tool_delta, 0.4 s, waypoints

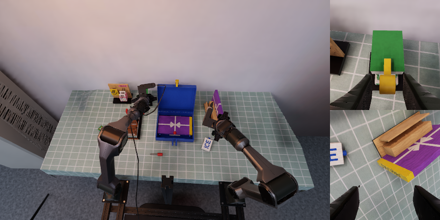R 257 867 411, 16 87 47, 34 -49 80, 58. L -141 928 634, -7 71 70, 99 -2 11, 31. Camera 1053, -2 86 50, 100 2 0

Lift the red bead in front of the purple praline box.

R500500500500500500501 L514500456500500501501
